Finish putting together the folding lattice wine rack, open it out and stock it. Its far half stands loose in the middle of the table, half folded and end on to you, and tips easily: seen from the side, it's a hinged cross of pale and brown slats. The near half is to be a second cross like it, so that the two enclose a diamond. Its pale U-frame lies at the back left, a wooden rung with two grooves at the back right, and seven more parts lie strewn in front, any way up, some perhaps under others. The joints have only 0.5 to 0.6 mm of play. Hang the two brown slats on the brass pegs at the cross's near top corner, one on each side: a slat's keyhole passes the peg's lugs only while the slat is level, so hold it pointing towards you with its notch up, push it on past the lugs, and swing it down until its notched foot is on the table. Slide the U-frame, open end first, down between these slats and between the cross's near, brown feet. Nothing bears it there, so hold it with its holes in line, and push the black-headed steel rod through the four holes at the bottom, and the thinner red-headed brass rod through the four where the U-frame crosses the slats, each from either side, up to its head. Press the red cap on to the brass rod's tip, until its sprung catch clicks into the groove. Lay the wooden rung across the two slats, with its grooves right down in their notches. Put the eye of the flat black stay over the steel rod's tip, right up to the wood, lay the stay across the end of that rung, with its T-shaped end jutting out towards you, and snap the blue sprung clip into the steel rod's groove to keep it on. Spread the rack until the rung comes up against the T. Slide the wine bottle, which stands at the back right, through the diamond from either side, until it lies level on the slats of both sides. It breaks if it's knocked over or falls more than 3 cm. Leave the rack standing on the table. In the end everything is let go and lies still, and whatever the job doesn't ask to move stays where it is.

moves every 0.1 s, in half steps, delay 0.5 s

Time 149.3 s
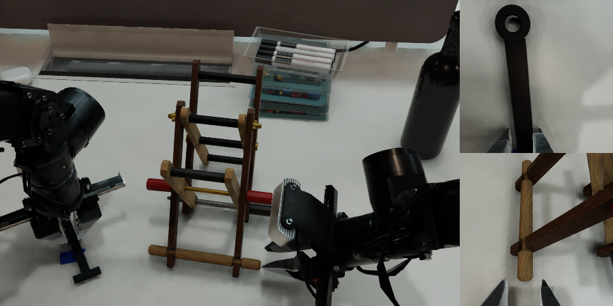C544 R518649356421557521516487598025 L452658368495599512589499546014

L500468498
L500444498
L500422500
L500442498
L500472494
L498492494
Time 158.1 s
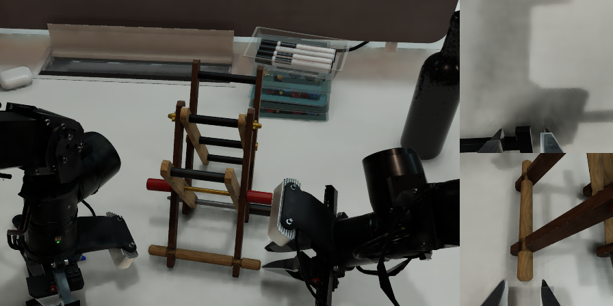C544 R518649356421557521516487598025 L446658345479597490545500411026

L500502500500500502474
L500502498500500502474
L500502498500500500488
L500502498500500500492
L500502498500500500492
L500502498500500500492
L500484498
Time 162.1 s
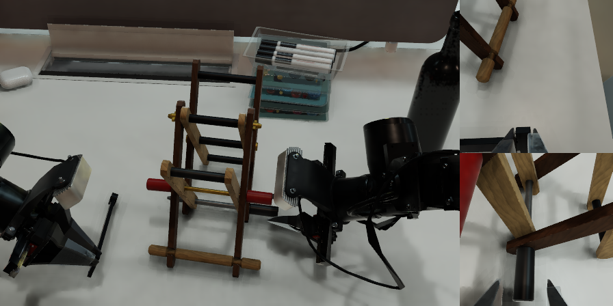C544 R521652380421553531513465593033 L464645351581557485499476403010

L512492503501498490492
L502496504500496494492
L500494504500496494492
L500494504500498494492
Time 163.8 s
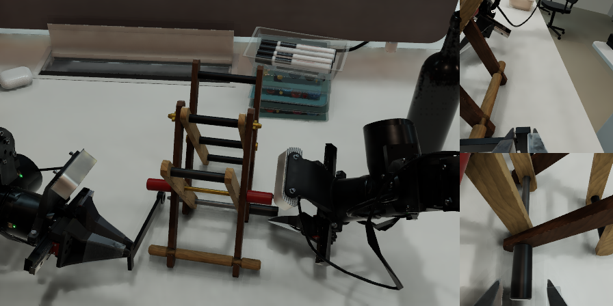C544 R521653380422554532514466593033 L474642352595522477484472405010

R496496502
R498496502
R498496502 L502496502
R496496500
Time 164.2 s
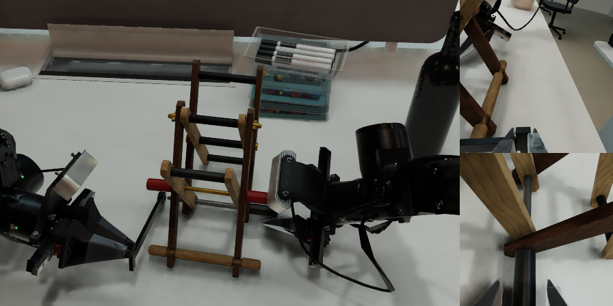C544 R520654381422554531514467593033 L475643352595522478485471405010

R498498500
R498498500500502500467
R500498500500502500467
R500500500500500500481
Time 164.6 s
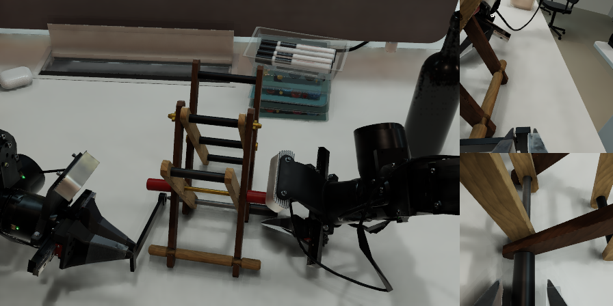C544 R519655381422554532515466593033 L475643352595522478485471406010

R500498500500500500485
R500500500500500500485
R500500500500500500485
hold
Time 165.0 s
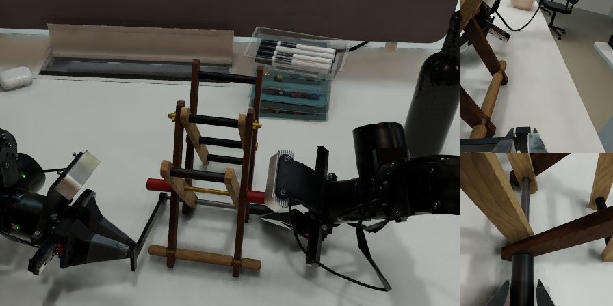C544 R519654381422554532515466593019 L475643352595522478485471406010

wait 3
L502500498502502500492
L504500498
L506500496
L506502496
L508500497
L512502497
L514502497
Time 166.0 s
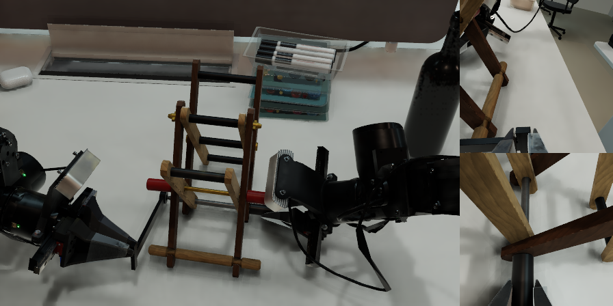C544 R519654381422554532515466593016 L476643352595522478484472405010

L516502497
L516500497
L516500499
L516500499
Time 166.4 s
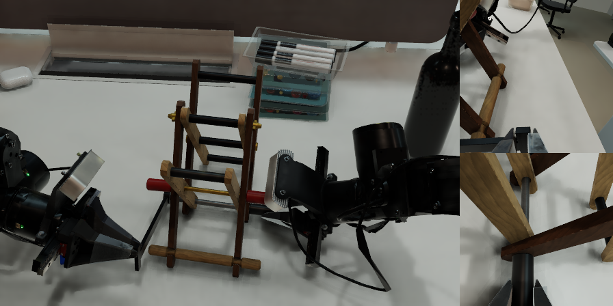C544 R519654381422554532515466593016 L477643352595523477484472405010

L516500497
L510500497
L504500500
hold
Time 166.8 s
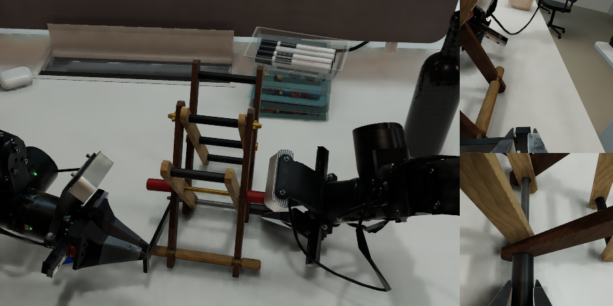C544 R519654381422554532515466593016 L480643351595523477484472405010

hold
L500510496506500498492
L500518494514500497492
L500524494520500497492
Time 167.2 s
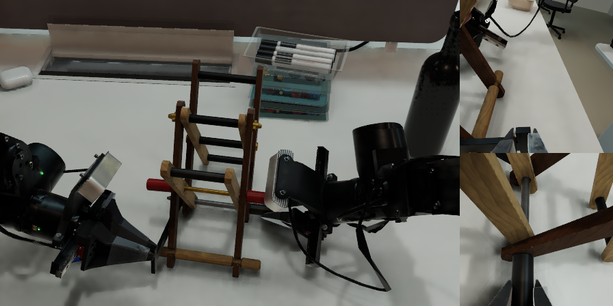C544 R519654381422554532515466593016 L482643351595523477484472405010

L500524494520500497492
L500516496512500499492
L500508498
L500504500502500502516
L500502500502500502516
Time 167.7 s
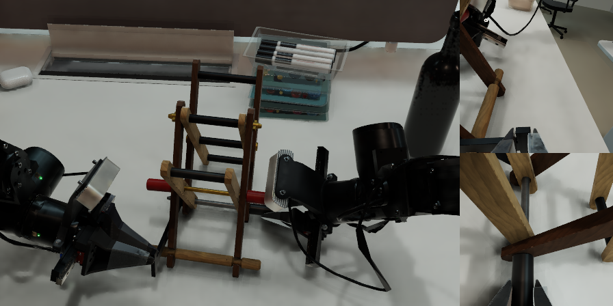C544 R519654381422554532515466593016 L482644350595523479484477404010

L500504500502500502512
L498506500
L498504500
L498504500
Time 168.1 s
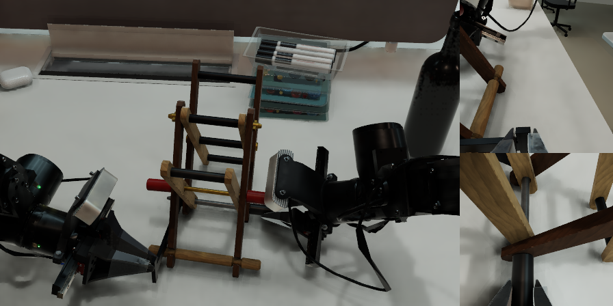C544 R519654381422554532515466593016 L482647350595523480484483403011

L498504500
L488502503
L480500503
L478498504
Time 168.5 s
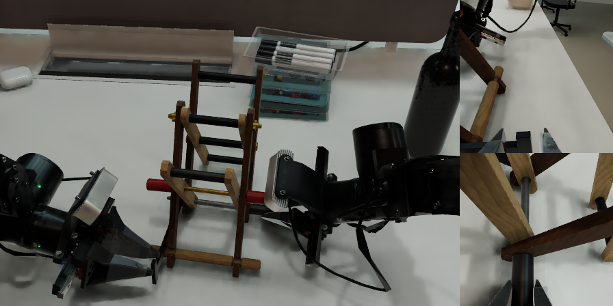C544 R519654381422554532515466593016 L482646350595523480484484403024

L484502501
L488504499
L486502501
L486502501
L484502501
L484504501
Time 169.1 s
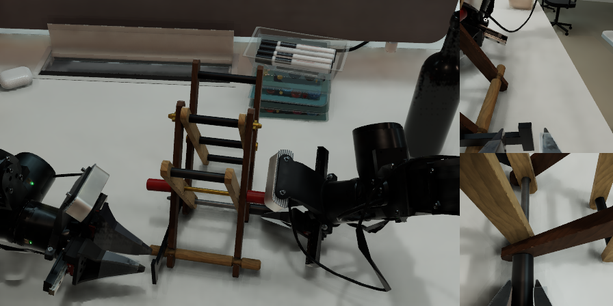C544 R519654381422554532515466593016 L479645350595523480484485402024

L492504499
L496504498
L498506498
L500506498
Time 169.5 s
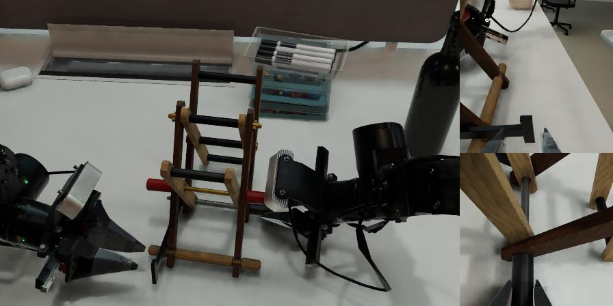C544 R519654381422554532515466593016 L477645351595523480483486402024

L500506498
L500506498
L500504500
hold
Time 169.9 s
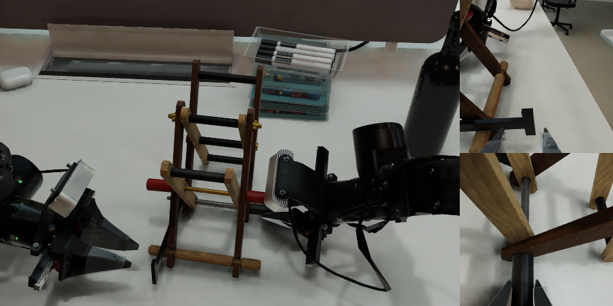C544 R519654381422554532515466593016 L475645351595523481484486402024

hold
hold
hold
L490502503469492516500
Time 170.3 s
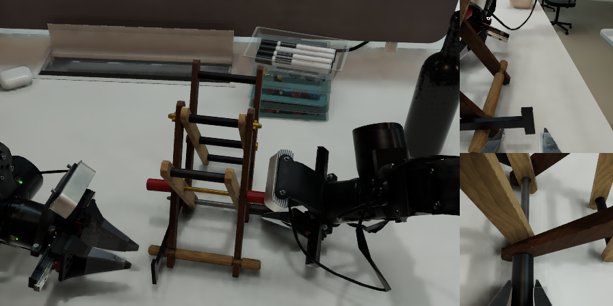C544 R519654381422554532515466593016 L475645351595523480484486402024

L482502505438486534500
L476500508421478544500
L474498508419472546500
L474498508419464548500
L476496508423460547500
L477496510425456547506
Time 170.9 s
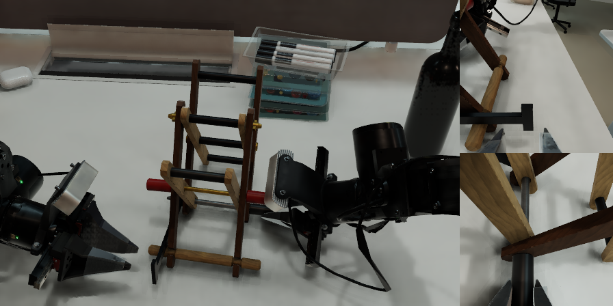C544 R519654381422554532515466593016 L474646351594527480487474404024

L477498510427452545506
L475498510431446545500
L475496512433442545500
L475494514437438544500
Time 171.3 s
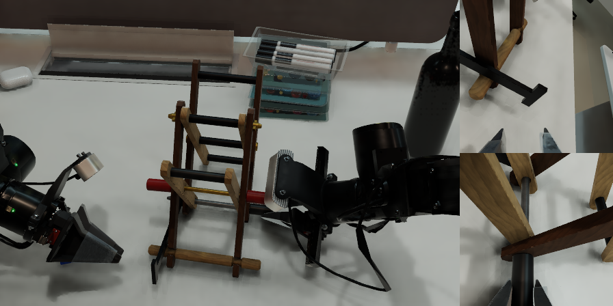C544 R519654381422554532515466593016 L470646352587544478517431429024

L475496512439434542500
L475496512443430540500
L475496512447426540500
L475496514450422537505
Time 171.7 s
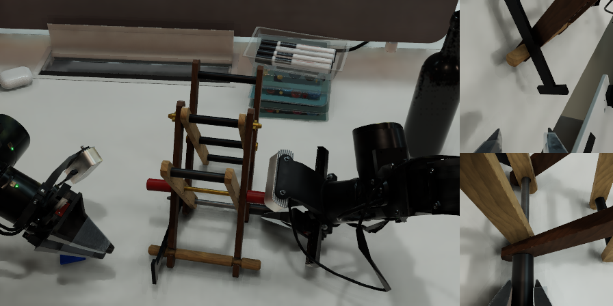C544 R519654381422554532515466593016 L466645353578559480554420475030

L477498514454420537505
L477500514458418535500
L475498514462416533500
L475498514466412530500
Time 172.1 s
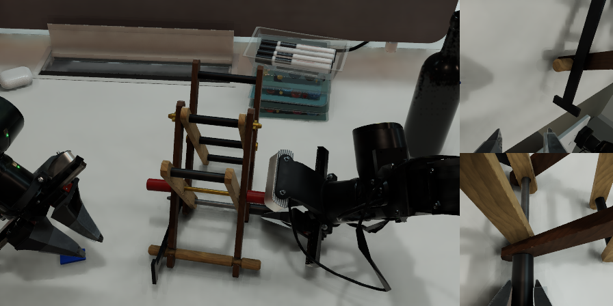C544 R519654381422554532515466593016 L462644355568572485572438531030

L473498516470408528500
L475498516474406526500
L475496516478406524500
L479496513483422519500
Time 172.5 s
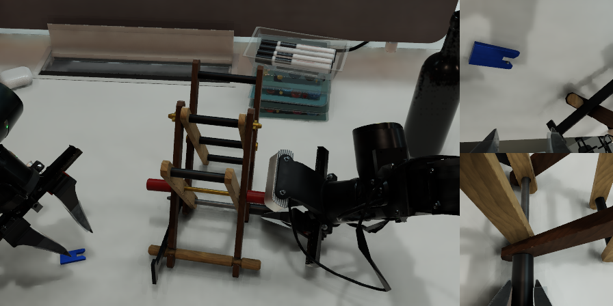C544 R519654381422554532515466593016 L459644358555583492556470577034

L481496513489436513500
L489498509497462508500
L494496506500482504500
L498496506504494502500
